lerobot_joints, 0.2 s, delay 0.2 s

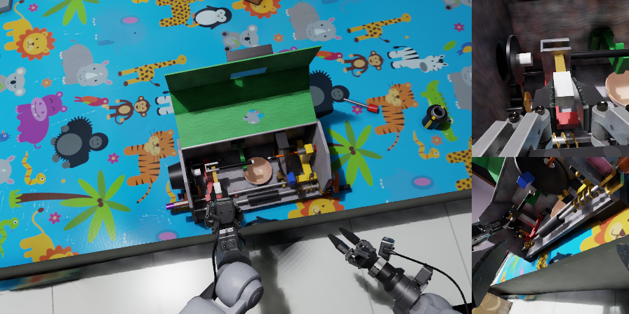R joints -74 47 -14 65 97 20 -55, 349 -211 309, 79 61 -10, 28 -50 -82, 100. L joints 60 -70 21 -95 -35 8 -51, 494 63 363, 87 3 -49, 3 -100 0, 16. Camera 105 84 1605, 35 -6 -93, -17 -99 0
{"right_j1.pos": -74.0, "right_j2.pos": 46.7, "right_j3.pos": -13.7, "right_j4.pos": 64.6, "right_j5.pos": 97.2, "right_j6.pos": 20.4, "right_j7.pos": -55.4, "right_grip.pos": 99, "left_j1.pos": 59.6, "left_j2.pos": -70.0, "left_j3.pos": 21.3, "left_j4.pos": -95.4, "left_j5.pos": -35.3, "left_j6.pos": 7.7, "left_j7.pos": -51.1, "left_grip.pos": 16}

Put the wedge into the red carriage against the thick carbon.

{"right_j1.pos": -74.0, "right_j2.pos": 46.7, "right_j3.pos": -13.7, "right_j4.pos": 64.6, "right_j5.pos": 97.2, "right_j6.pos": 20.4, "right_j7.pos": -55.4, "right_grip.pos": 100, "left_j1.pos": 58.1, "left_j2.pos": -70.8, "left_j3.pos": 20.9, "left_j4.pos": -93.8, "left_j5.pos": -36.0, "left_j6.pos": 8.3, "left_j7.pos": -50.5, "left_grip.pos": 0}
